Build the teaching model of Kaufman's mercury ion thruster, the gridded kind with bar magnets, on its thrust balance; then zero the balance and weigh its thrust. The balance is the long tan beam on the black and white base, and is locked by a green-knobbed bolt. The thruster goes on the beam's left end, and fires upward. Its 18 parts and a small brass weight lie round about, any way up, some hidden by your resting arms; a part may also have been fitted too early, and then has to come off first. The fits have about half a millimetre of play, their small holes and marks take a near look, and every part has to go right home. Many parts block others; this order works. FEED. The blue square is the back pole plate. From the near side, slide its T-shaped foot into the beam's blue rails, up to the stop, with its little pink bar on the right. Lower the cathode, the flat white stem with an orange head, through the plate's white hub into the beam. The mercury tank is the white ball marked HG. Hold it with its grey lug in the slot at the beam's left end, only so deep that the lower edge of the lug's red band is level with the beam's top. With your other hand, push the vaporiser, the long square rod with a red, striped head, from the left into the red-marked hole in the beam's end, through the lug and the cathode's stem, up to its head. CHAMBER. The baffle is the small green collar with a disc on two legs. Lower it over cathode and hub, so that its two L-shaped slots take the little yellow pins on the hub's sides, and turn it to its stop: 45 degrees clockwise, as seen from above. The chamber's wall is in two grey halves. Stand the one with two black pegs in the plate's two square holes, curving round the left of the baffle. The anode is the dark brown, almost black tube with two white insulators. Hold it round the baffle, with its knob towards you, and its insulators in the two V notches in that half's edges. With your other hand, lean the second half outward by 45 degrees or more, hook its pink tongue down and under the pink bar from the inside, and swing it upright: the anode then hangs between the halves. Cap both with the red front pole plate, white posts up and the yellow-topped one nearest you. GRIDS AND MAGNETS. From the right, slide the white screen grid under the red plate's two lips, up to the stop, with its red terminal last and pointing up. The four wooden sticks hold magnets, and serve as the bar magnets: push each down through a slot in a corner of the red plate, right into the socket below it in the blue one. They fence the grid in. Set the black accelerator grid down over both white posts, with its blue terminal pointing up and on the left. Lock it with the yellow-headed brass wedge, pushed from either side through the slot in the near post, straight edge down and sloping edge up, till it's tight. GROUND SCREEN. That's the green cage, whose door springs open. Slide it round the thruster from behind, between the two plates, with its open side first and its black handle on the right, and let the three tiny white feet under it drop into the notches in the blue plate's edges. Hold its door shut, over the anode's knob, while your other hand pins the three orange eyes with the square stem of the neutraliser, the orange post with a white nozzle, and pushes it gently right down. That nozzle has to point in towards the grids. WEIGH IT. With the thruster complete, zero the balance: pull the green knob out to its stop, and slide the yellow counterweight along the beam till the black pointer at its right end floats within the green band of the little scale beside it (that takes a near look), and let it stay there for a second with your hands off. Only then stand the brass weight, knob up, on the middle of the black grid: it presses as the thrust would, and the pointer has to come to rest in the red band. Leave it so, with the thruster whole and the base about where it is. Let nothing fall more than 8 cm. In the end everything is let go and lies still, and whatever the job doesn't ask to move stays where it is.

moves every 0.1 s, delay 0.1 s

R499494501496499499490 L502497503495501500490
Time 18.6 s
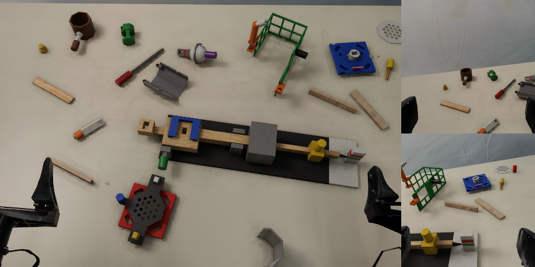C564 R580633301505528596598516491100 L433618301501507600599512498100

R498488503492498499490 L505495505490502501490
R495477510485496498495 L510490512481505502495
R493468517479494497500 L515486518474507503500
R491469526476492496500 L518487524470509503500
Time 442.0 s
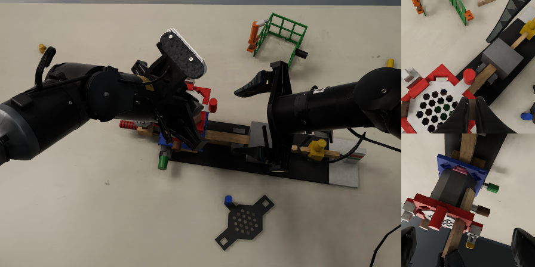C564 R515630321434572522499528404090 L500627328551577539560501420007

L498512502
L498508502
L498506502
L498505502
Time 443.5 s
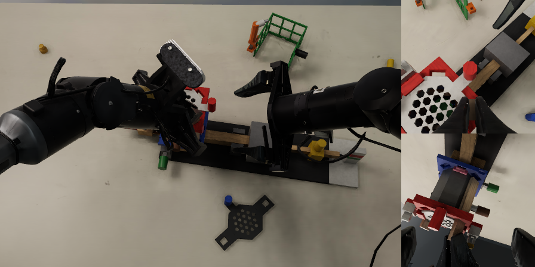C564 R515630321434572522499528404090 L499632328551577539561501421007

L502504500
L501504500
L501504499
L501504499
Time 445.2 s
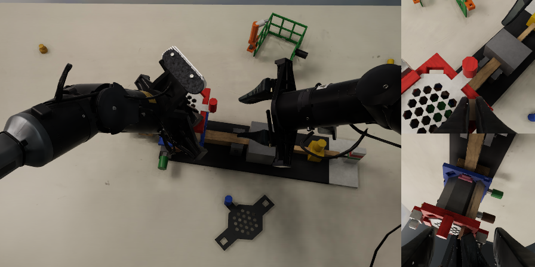C564 R518632326436573524496527404049 L500635328551576540560501420008

R556525540493509499490 L499497500
R563527538492509500500 L498490501499499500500
R568528532492508502500 L496481499
R570527528492508503500 L495471498
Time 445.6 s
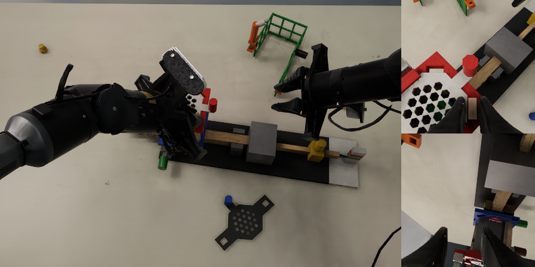C564 R537641341440576526483519403033 L499635327550577539560502420013

R572527520493508504500 L493465497497495496540
R573527515493509505500 L491464497494492494540
R574527507494509507500 L487469497486484490540
R575527502495509508500 L485473497480477487540
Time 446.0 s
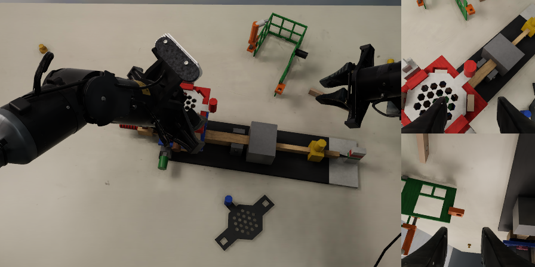C564 R562651350440576527470510405033 L498627327551577538563497423053

R572526494496508508500 L485479496475472483530
R570524490497508509500 L487482496473469481513
R554519488498506508500 L488487496472469479500
R540514488499504507500 L489490497472468479500
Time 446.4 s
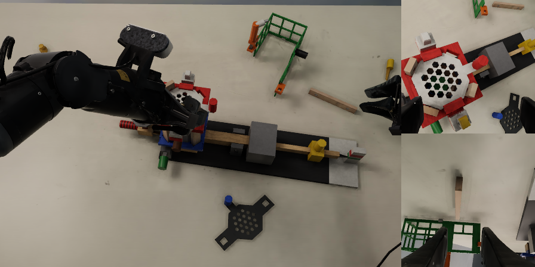C564 R587660351438572531457502410033 L492623326552578534581468450089

R520506491500501504500 L490493497472468479500
R506500494500499503500 L490496496471469479500
R499497495 L490496496471469478500
R498497496 L490495497472469478500
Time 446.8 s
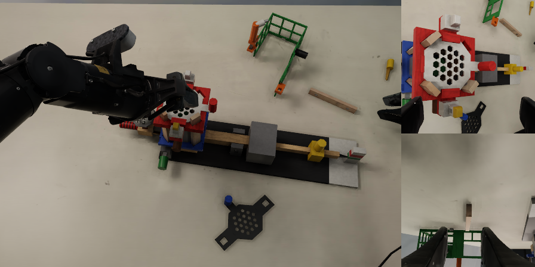C564 R595663349437570533454500411033 L488623326557576531581441494089

R498498496 L491493498472469477500
R498498496 L491492498472470477500
R499498497 L492494499472470476500
R499499498 L492497500472471476500
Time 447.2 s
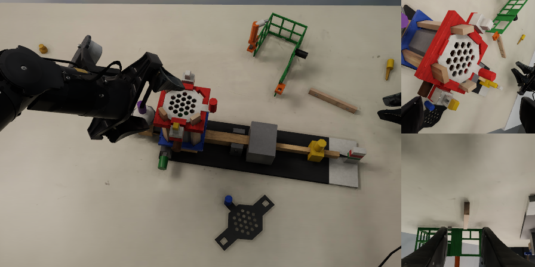C564 R595663349436570532454499411033 L484623326564570531558429540089

L492502502473472476500
L492505503474473475500
L494505503480478479500
L495504504484483484500
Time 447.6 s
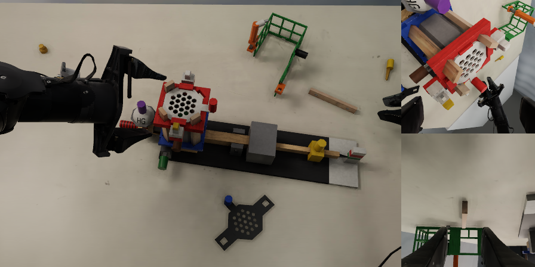C564 R594662348435569532455499411033 L481626327570563534522435573089

L497501503491490490500
L498499502495495494500
L499498501498498497500
L500498500
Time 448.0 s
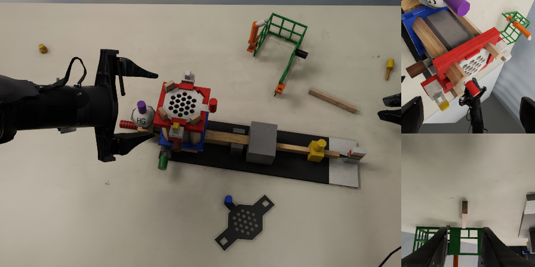C564 R594662348435569532455499411033 L480627328572559537507441581089

L500498500
L500498500
L501498499
L501498499
L501499499
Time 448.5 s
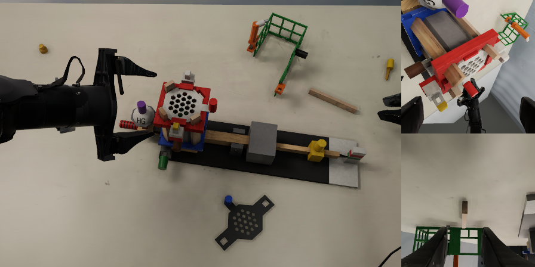C564 R594662348435569532455499411033 L479627328572558537506441581089

L501499499
hold
hold
hold
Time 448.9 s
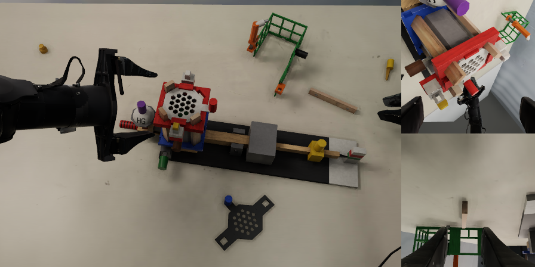C564 R594663348435569532455499411033 L480627328573558536506442581089

R495504503
R490508506
R483516511501499500500
R477522515
R477524515
R479523514
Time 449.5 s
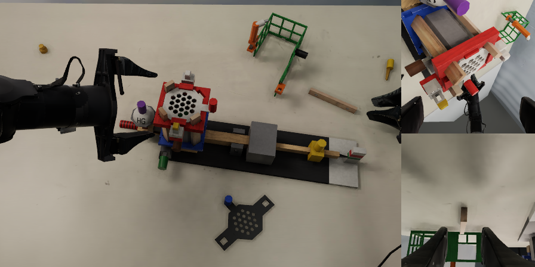C564 R589667351434569531457500410033 L480627328573558536506442581089

R485517510
R490512508
R495507505
R498504503
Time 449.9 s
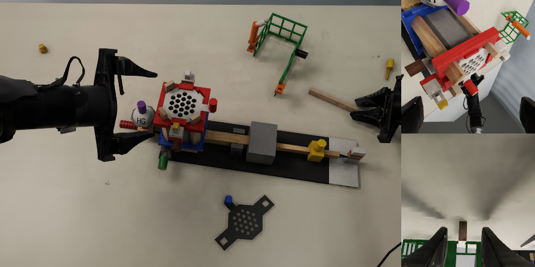C564 R584672353434569531457500410033 L480627328573558536506442581089

R499503502500502500483
R499502502499502500483
R499503501499501500492
R499503501
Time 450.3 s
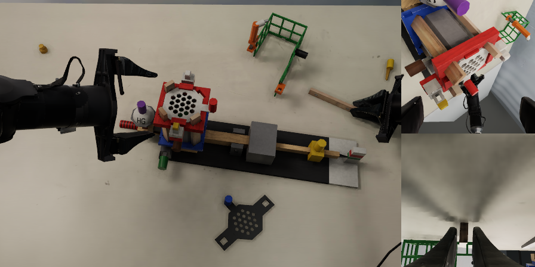C564 R584672354434569531457500410016 L480627328573558536506442581089

R499502501
hold
R500500501500501501485
R500500500500501501485
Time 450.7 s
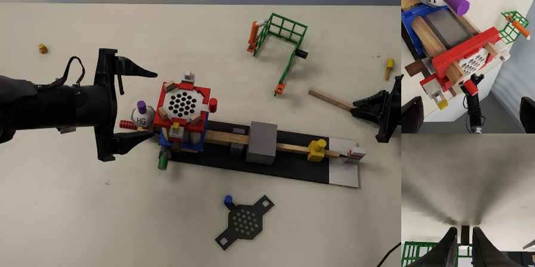C564 R584673354435569532456500410011 L480627328573558536506442581089

R499500500500500500495
R499500499500500500496
R500500499500500500496
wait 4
R500495499
R500490499
R500479500
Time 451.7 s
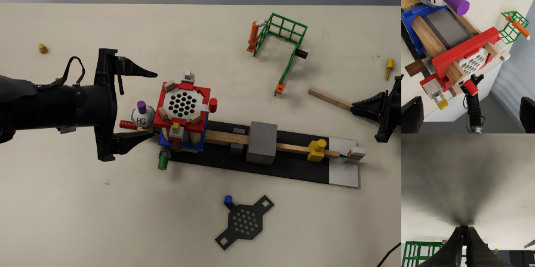C564 R584673354435569532455499410006 L480627328573558536506442581089

R500468501501498499495
R499460504506492494495
R499457508510487489495
R499454514517479482495
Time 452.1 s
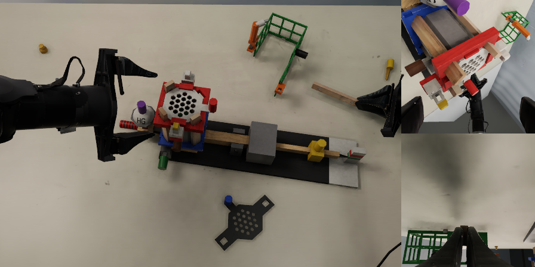C564 R584665354436570532457502410006 L480627328573558536506442581089

R499453518521474477495
R499450519524471473495
R500448520525470471495
R500444519525470469495
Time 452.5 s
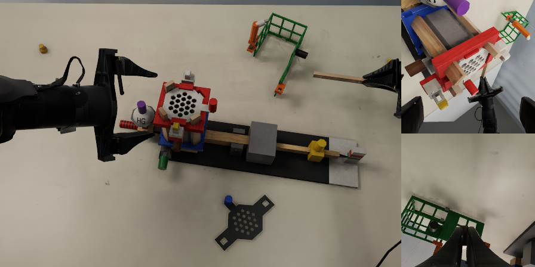C564 R584652360445577532486530406006 L480627328573558536506442581089

R500441518526470468495
R499437517526471468495
R499434516526472467495
R499430514526474467495
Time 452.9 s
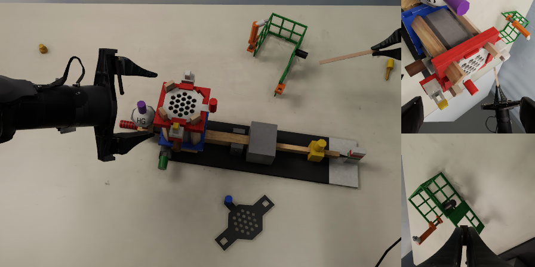C564 R583635365460583540529552420006 L480627328573558536506442581089

R498427512526475466495
R498424509525477467495
R497423507525479467495
R497423503524481468495
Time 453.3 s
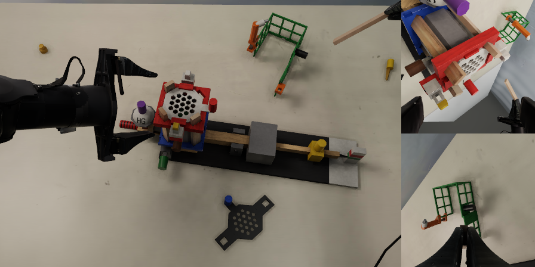C564 R581614369474581553566555449006 L480627328573558536506442581089

R496424499523482469495
R487435499519483473495
R478447498516484476495
R462471498509483482495
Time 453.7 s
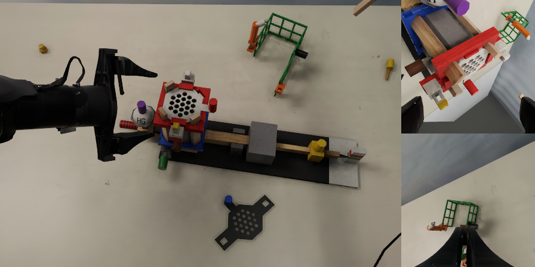C564 R578594370485573567588541476006 L480627328573558536506442581089

R451488499504482485495
R443499498502482488495
R440505497500482489495
R439510495500482490495
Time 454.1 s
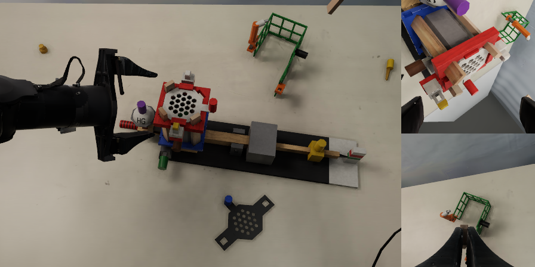C564 R560591369481573566596528497006 L480627328573558536506442581089

R439512494499482490495
R440511490500482490495
R440511487501481490495
R441509484501481490495
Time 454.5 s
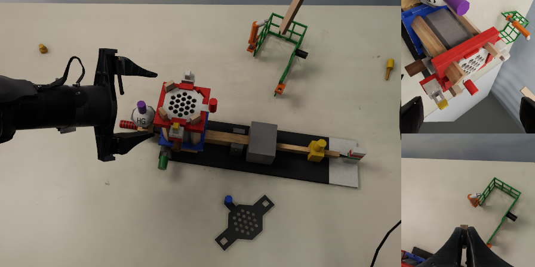C564 R539597364474577558597520517006 L480627328573558536506442581089

R442510481502481490495
R443510478502482490495
R444509476503482490495
R446509474503482490495
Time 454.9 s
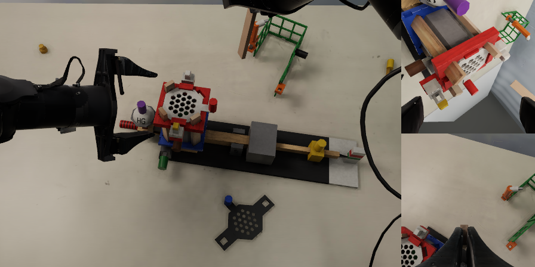C564 R518603356470580552592510538006 L480627328573558536506442581089

R449509472504483491495
R459510477504486493495
R469511482504489494495
R482512492503493497495
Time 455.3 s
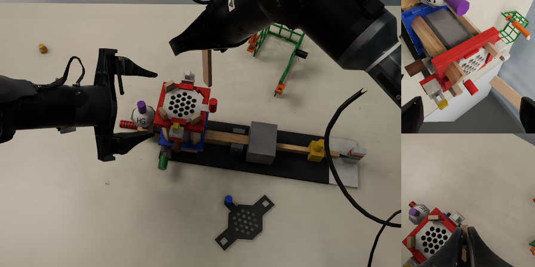C564 R501608344467583546583502555006 L480627328573558536506442581089

R492510500504497498495
R497504504504499500495
R498498506504499500495
R499494506504499501495
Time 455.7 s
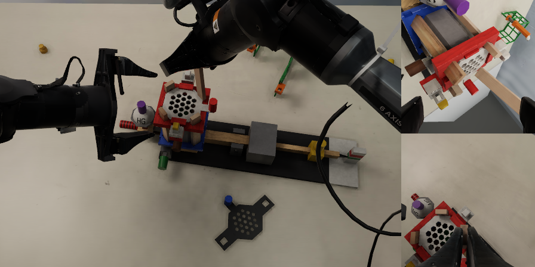C564 R499613342468583545581499559006 L480627328573558536506442581089

R500494505503500501495
R500494505503500501495
R499494504
R499494503
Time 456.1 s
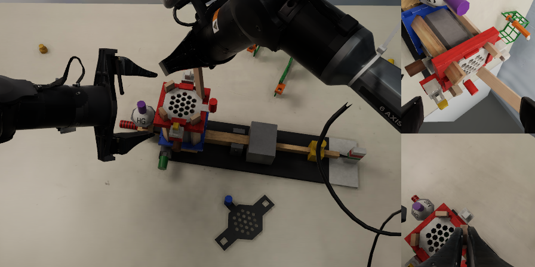C564 R499613343468583545581499559006 L480627328573558536506442581089

R500495503
R500496502
R500496501
R500497501
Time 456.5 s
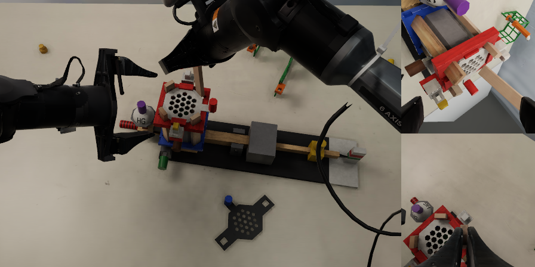C564 R498612343468582546581499559006 L480627328573558536506442581089

R500497500
R500497500
R500498500
R500498500
R500498500
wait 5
R500500500500500499495
R500500500501499498495
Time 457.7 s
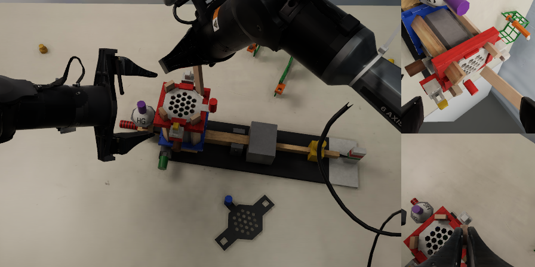C564 R498612343467582547581499559006 L480627328573558536506442581089

R501501500
R503503500
R502504500
R502505500
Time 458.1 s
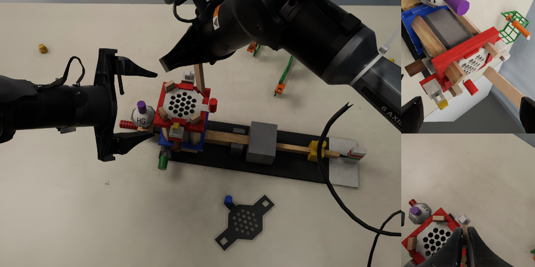C564 R499611344467581548581497559006 L480627328573558536506442581089

R501505499
R501505499
R501505499
R501504499
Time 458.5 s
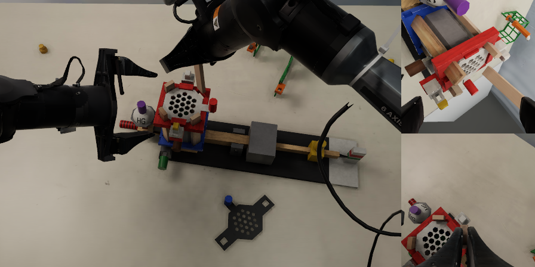C564 R499611344468582548580497559006 L480627328573558536506442581089

R500504499
R500502499
hold
hold
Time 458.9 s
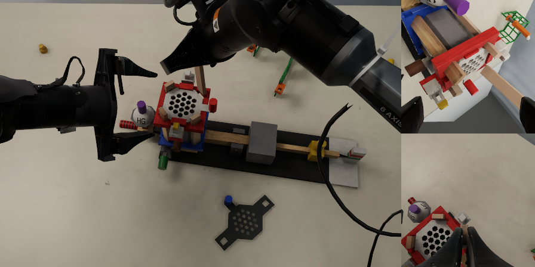C564 R499612344468582547580497560006 L480627328573558536506442581089

hold
hold
R499501499
R499501498
R499502499
R500502499
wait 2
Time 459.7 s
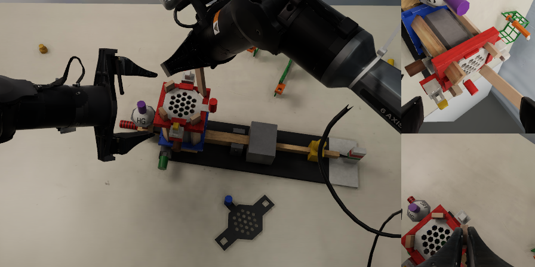C564 R499613343468582547580497560006 L480627328573558536506442581089

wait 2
R499500500
R499500499
R498500499
R499501500
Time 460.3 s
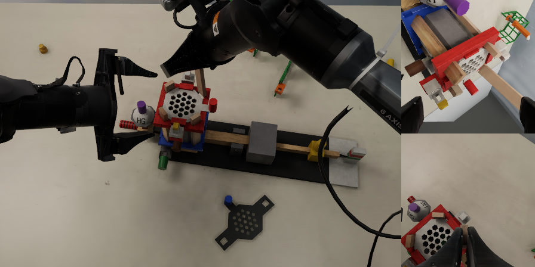C564 R499613343468582548580496560006 L480627328573558536506442581089

hold
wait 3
R500501500499500500508
R500502500
R499503500
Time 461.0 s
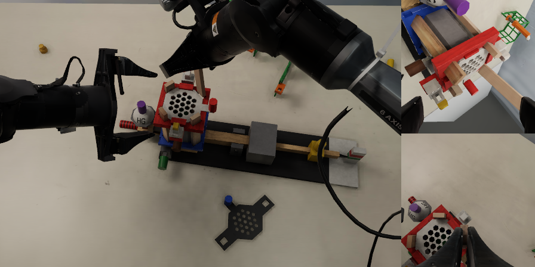C564 R499613343468582548580497560006 L480627328573558536506442581089

R499503499
R499504499
R499504500
R499504500
R499503500
R499503500
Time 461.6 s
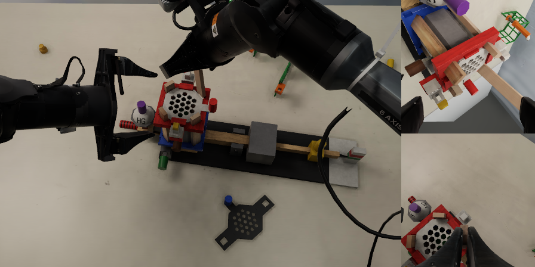C564 R499613343468582548580497560007 L480627328573558536506442581089

R499503500
R499503499
R499503499
R500502500
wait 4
R501501501
hold
hold
hold
R502501501
R502501501
hold
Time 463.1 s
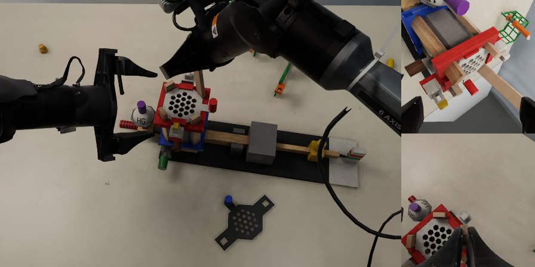C564 R499614343468582547580497560007 L480627328573558536506442581089

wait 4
R500499502
R499499503
R499499503
R499499502
R499498502
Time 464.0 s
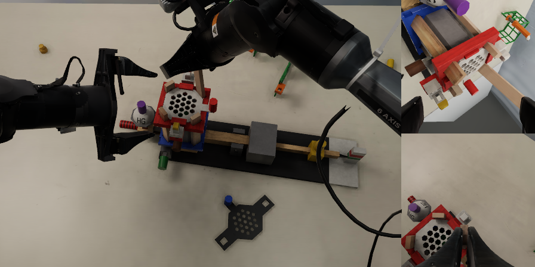C564 R499614343468582547580497560007 L480627328573558536506442581089

R499498502
R500499501501501500500
hold
R501500498503501501500
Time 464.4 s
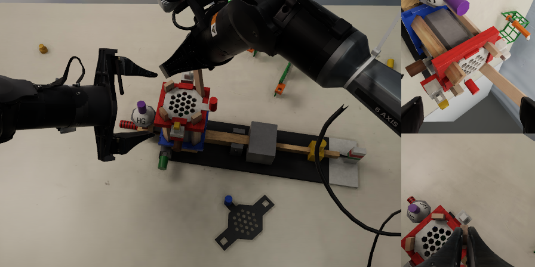C564 R498614344468582547580497560007 L480627328573558536506442581089

R502500495505500503500
R503500493507500504500
R503499492508500505500
R504499493508500504500
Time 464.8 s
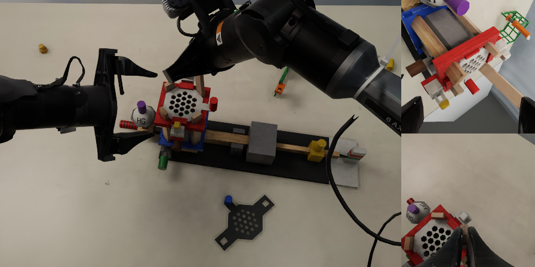C564 R499615343466579550580497559007 L480627328573558536506442581089

R504498493507500504500
R502497495505500503500
R501496496503500502500
R500496497
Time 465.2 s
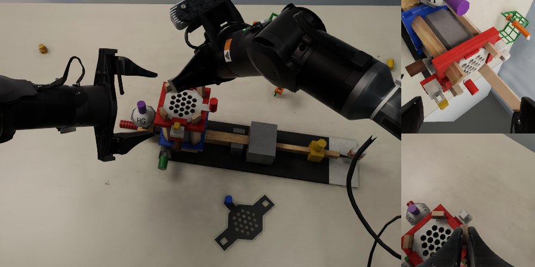C564 R500616341463575554581497559007 L480627328573558536506442581089

R500496498
R500496498
R500496498
R500497499
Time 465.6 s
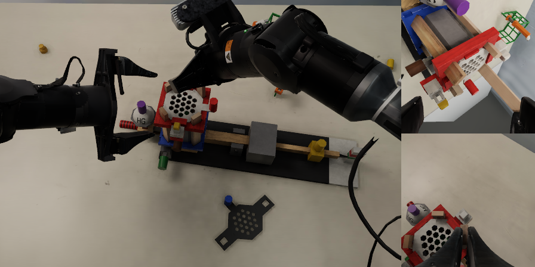C564 R500616341463575555581497559007 L480627328573558536506442581089

R500497499
hold
hold
hold
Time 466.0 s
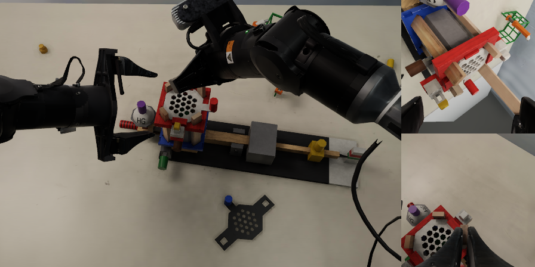C564 R501615341462574556581497559007 L480627328573558536506442581089

hold
hold
R501502500501500500490
R502503500
R503507500501500502495
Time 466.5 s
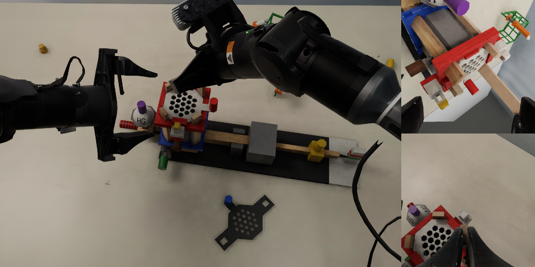C564 R501615341462574556581497559006 L480627328573558536506442581089

R503511500501500503495
R502517500501500502495
R501521501
R501524501500500502495
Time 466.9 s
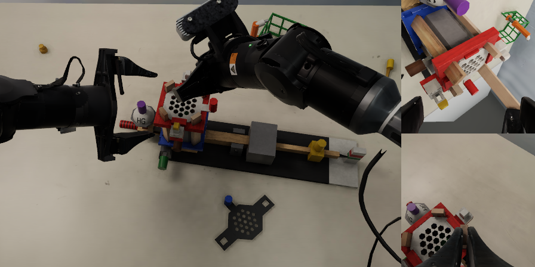C564 R501619340460572557580497560006 L480627328573558536506442581089

R501526502
R501527502
R500528502
R500525502
